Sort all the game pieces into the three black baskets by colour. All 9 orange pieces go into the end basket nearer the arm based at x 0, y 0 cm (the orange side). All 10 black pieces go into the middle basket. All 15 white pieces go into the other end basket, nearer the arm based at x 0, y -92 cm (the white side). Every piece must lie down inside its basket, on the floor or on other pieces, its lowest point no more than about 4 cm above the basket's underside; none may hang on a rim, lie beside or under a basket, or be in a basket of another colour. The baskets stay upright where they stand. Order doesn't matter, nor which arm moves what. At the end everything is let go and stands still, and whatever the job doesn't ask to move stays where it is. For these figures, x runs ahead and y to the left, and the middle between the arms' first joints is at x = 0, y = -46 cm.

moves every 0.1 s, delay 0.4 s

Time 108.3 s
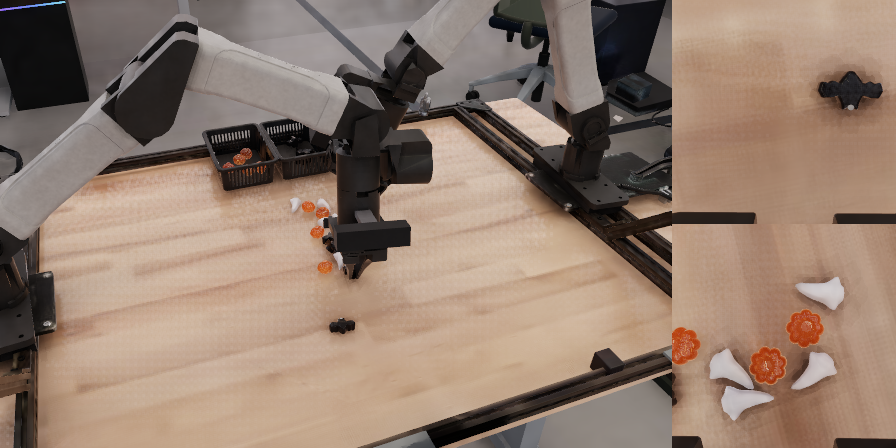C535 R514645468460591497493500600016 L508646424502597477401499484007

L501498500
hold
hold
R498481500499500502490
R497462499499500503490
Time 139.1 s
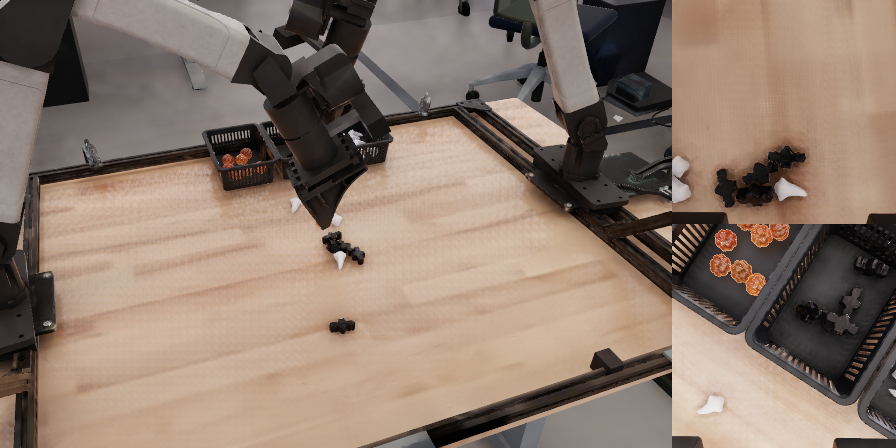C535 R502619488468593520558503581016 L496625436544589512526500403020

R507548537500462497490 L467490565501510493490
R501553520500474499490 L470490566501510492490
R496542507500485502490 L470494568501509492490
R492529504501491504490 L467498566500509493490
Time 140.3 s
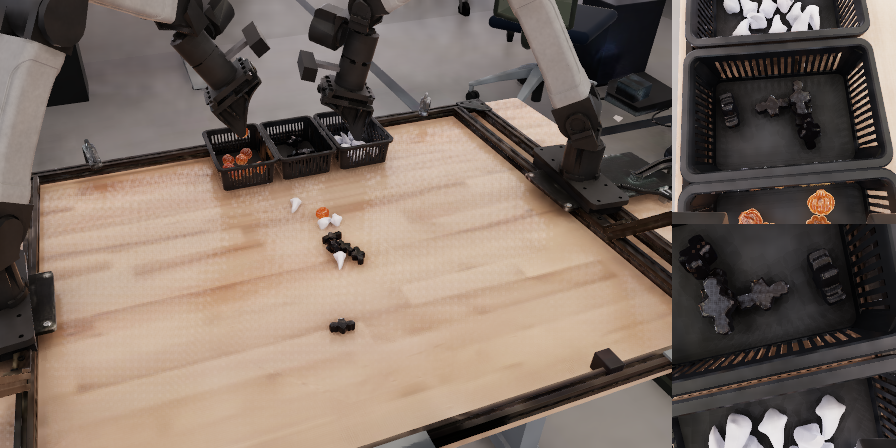C535 R513639524474596495488502599028 L459631506555582515526500403020

R500434464502487503500 L508501499502502497512
R505456438500480500500 L507499497500502498500
R506481417500472497500 L505477497501502498500
R505496413500468496500 L505454498503502497500
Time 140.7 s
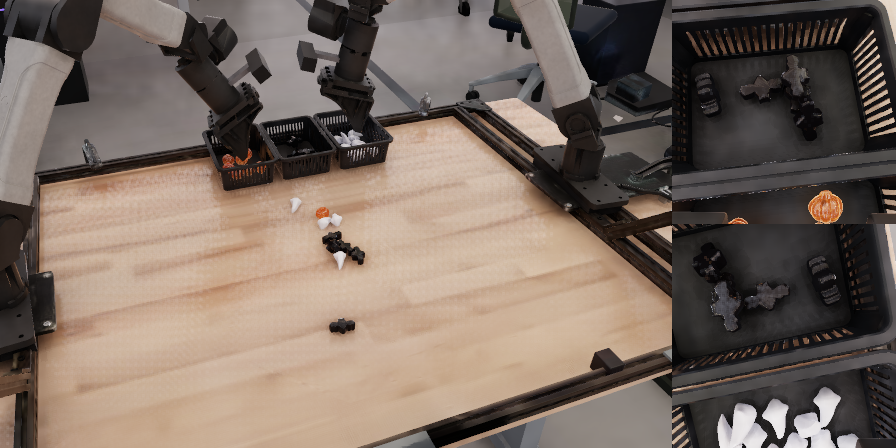C535 R512631524474596495487502599028 L459640506555582512523499403027

R503504417500465496500 L505432494503506496500
R499505423500464497500 L507414491504510495500
R495504425501464499500 L523426469503525492500
R492505425502463499500 L538449447501538490500
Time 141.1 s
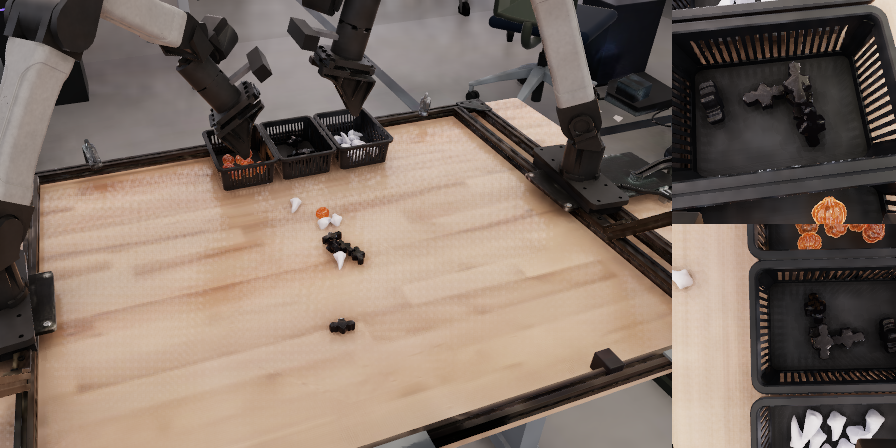C535 R510619504473596490464500593028 L460639507556582513523499403031

R489505424502465501500 L549486423496551491500
R488503424501466502500 L554510412491560491500
R489505428501471502500 L552522418490558491505
R489509433501475501500 L546529427491552491505
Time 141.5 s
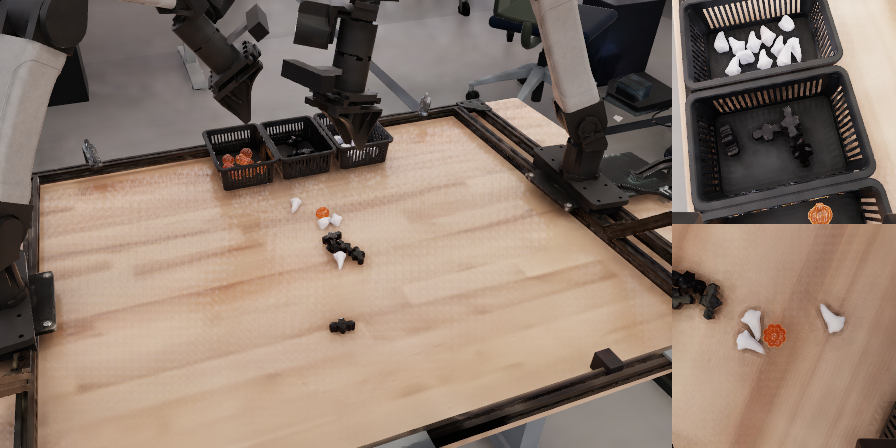C535 R510621476483597481431502572028 L463619506561578510511505401031

R490517450501484501500 L529533443492536494500
R492523465501490500500 L518532459494522495500
R495516485501496500500 L508518478497511496500
R491506496 L503509490499505497500
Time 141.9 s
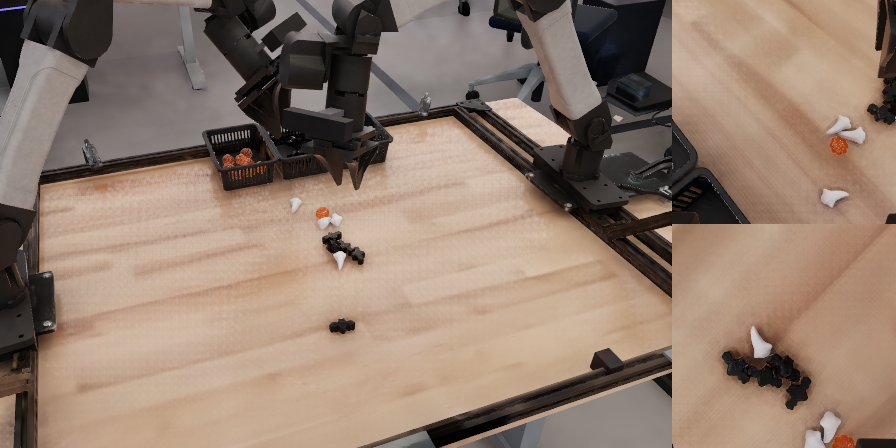C535 R506624450490597477409501542028 L482620485562573472457502410034

R488497500499501504500 L502504497499502497500
R488493500499501505500 L502503498
R488494500499501505500 L501504497
R489494500499501504500 L501504497
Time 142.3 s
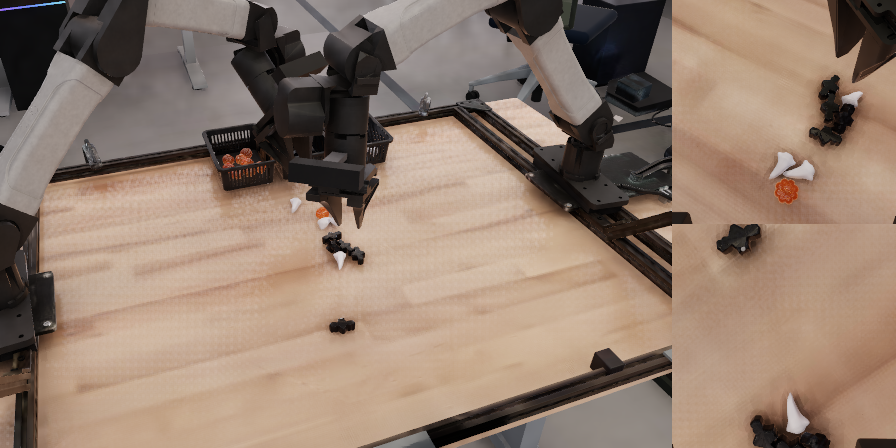C535 R507631438497598478404504529028 L488629472555569453436499423036

R490494501499501504500 L500504497
R493495501 L500502499
R497498502
R500499502
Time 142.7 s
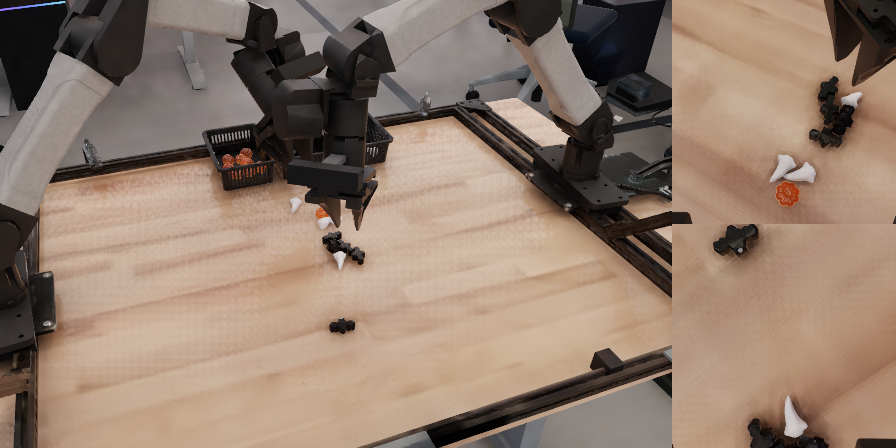C535 R506632437496597478404503529028 L488629472556568452435500424036

hold
hold
R502499501
R502499501
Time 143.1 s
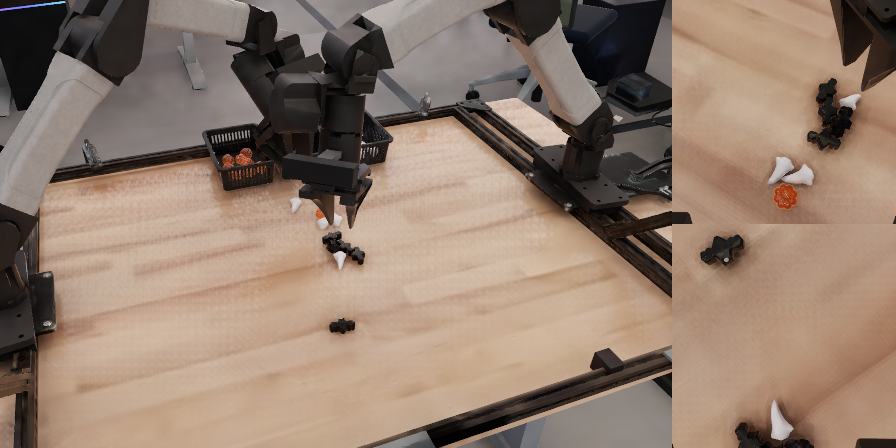C535 R504631437493597476405500530028 L488629472556567451435500424036

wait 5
R500498500
R500497500
R500497500
R497498495 L507499494
R495499491500500502500 L514498488501499500500
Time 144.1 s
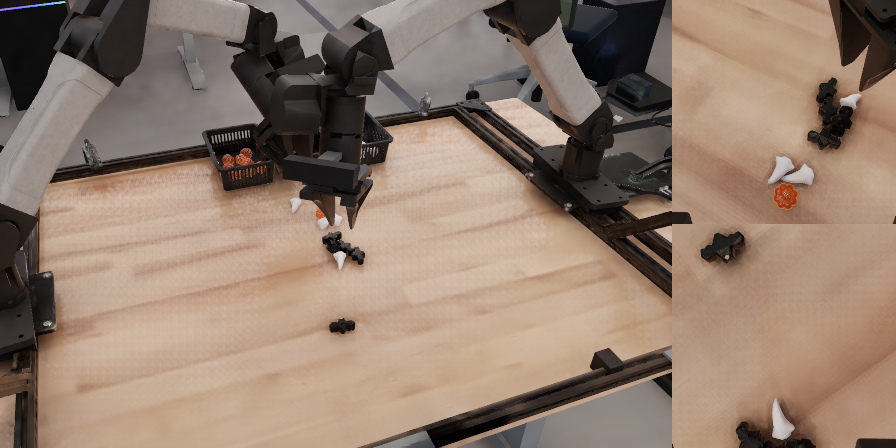C535 R504631437493597477405501530028 L488630472556567451435500424036

R493504487 L521504483
R490509484 L526508478
R492523485499500501500 L525515483
R496541488500499498500 L520523491503499499500
R501543493501499496500 L512517500503498499500
R504538497502500495500 L508509505503498499500
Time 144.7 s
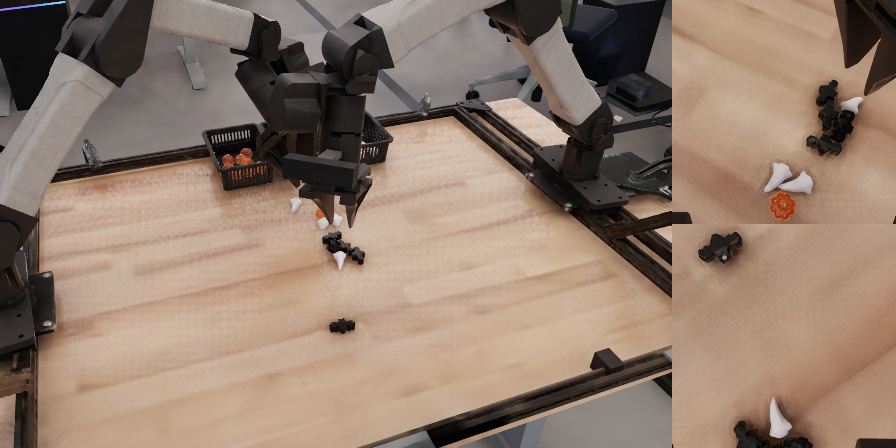C535 R504630437492597477405499530028 L491633468555567450435498424036

R504527497501500495500 L504504505502498500500
R502518496 L502501503
R501517496 L500501502
R502517496
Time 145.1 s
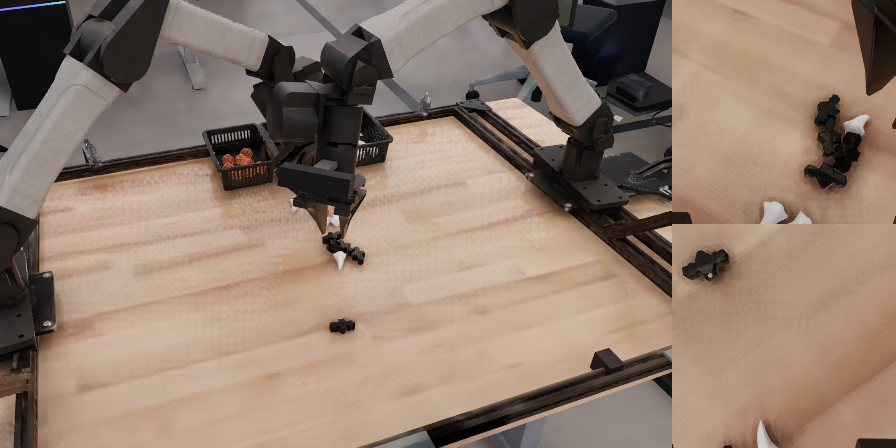C535 R501634435490597476405497530028 L496639463555567450433499425036

R502515497
R502509497
R500502496
R499497496
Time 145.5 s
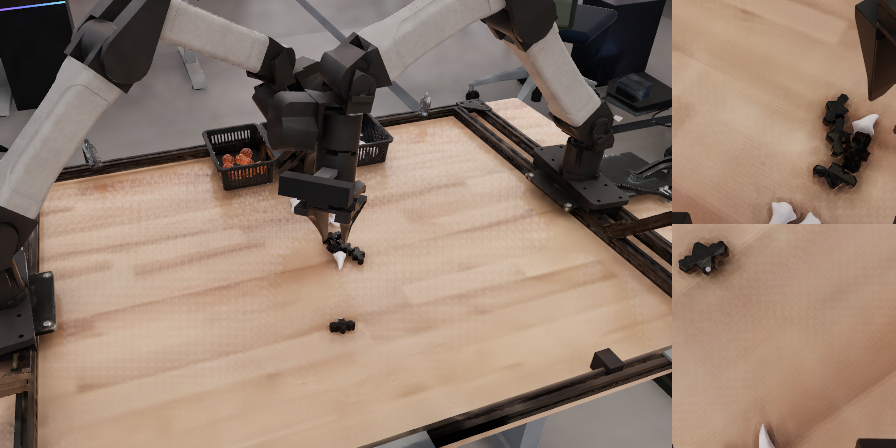C535 R502637435491597477404498530028 L497639464556567451434500425036

R498496497
R498497498
R499498499
hold
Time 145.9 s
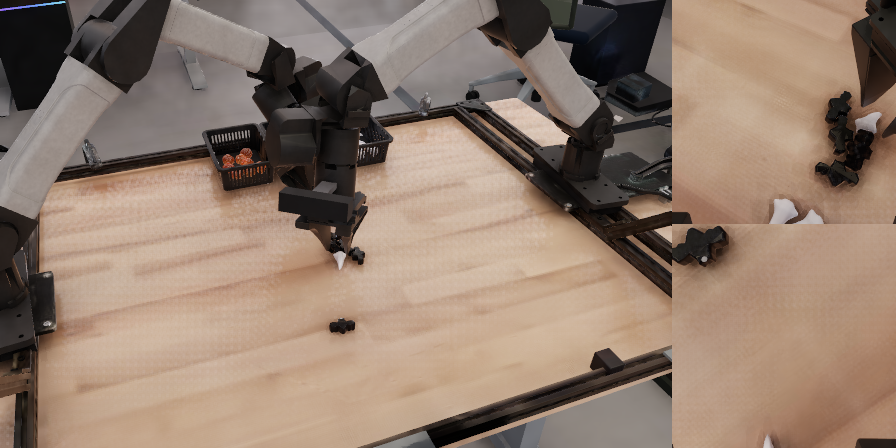C535 R503641435494597478404501530028 L497640464556568452435500424036

hold
hold
R501505501 L501504500
R500509501 L501509499
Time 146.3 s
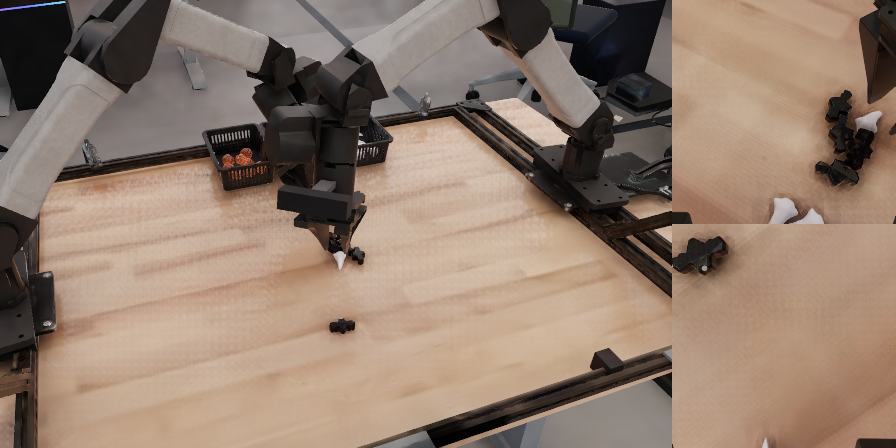C535 R502640434493597477404500530028 L497640464556568452435500424036

R500512501 L501512500
R502516502 L499515499
R504517502 L499513499
R506518503 L500511499
R506515503 L501506501
R506512503 L501504501
R506510503 L500503500
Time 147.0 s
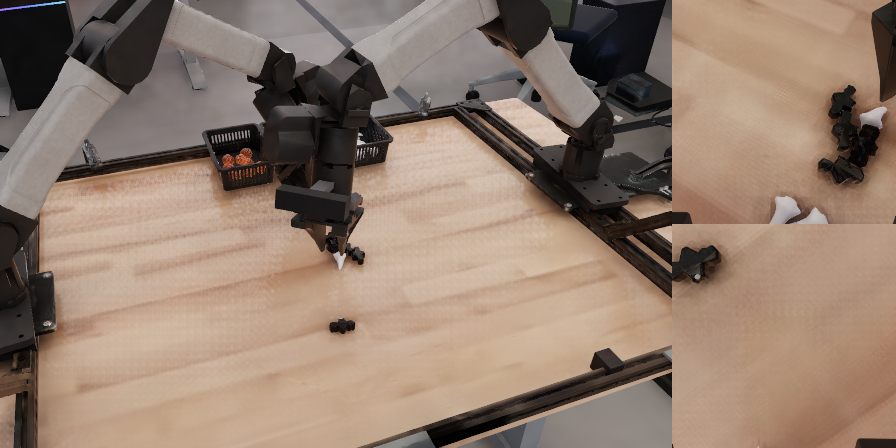C535 R501641433491597476404498530028 L497642464556568452435500424036

R506510504 L500502500
R506509503 L500502500
R504506502 L500502500
R501502501 L500502499
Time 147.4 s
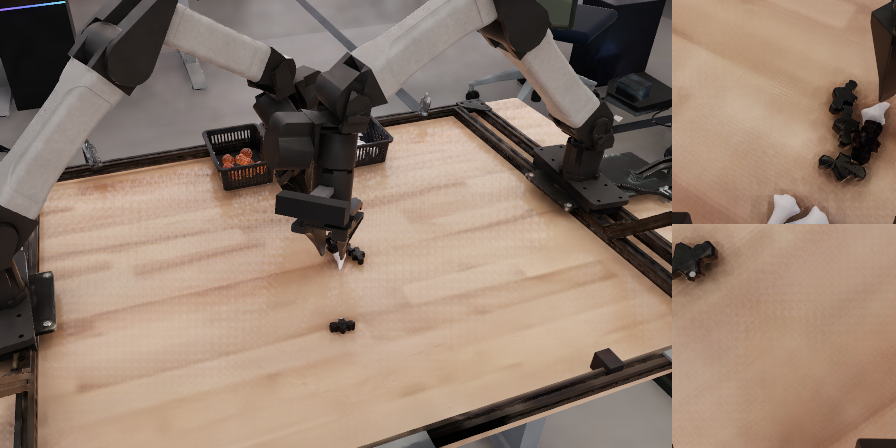C535 R501642433491597476404498530028 L497644464556568452435500424036

L500502499
hold
hold
R499499500500500501472 L499501499500500500465
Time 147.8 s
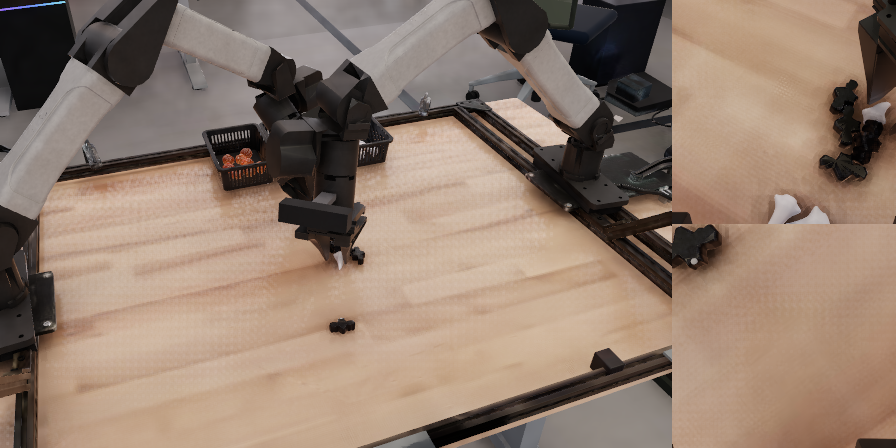C535 R502645434493597477404500530028 L497644464556568452435500424036

R499499500500500501472 L499501499500500500465
R500499500500500501486 L500500500500500500479
R500499500500500501492 L499500499500500500483
R500499500500500501492 L499500499500500500483
